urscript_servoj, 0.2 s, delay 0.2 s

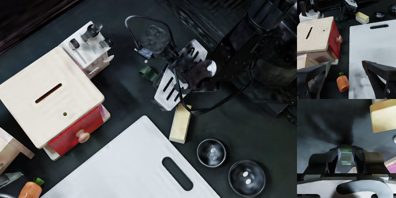R joints -6 -4 66 -69 34 130, 126 -258 19, 55 15 -82, -28 96 -2, 20. L joints 10 -7 55 -5 -14 19, 74 74 119, 15 -81 -56, -98 -3 -21, 61. Camera -110 -25 697, 30 -25 -92, -65 -76 0
servoj([-0.0978, -0.0703, 1.1484, -1.2096, 0.6002, 2.2676]) # right
rq_move(172) # right
servoj([0.1798, -0.1199, 0.9554, -0.0873, -0.2426, 0.3371]) # left
rq_move(0) # left

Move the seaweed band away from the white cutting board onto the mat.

servoj([-0.3541, -0.3240, 1.1866, -1.0518, 0.5670, 1.8326]) # right
rq_move(200) # right
